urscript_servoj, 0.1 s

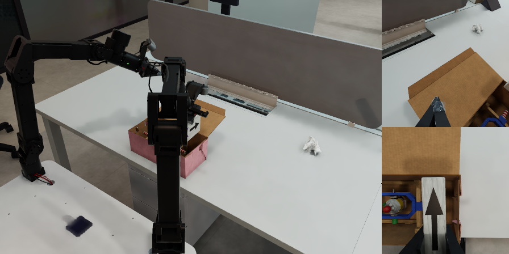R joints 34 102 98 -66 13 33, 355 -103 192, 40 1 -92, 0 -100 -1, 20. L joints -14 97 82 -15 28 10, 463 107 262, 62 -64 -45, -68 -72 9, 0. Camera -411 -663 833, 67 48 -57, 58 -81 0
servoj([0.6017, 1.7815, 1.7155, -1.1460, 0.2354, 0.5722]) # right
rq_move(196) # right
servoj([-0.2427, 1.6959, 1.4233, -0.2597, 0.4905, 0.1781]) # left
rq_move(255) # left

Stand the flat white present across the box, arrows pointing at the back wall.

servoj([0.6020, 1.7862, 1.7117, -1.1560, 0.2383, 0.5828]) # right
rq_move(227) # right
servoj([-0.1636, 1.7899, 1.3578, -0.0582, 0.6843, 0.2740]) # left
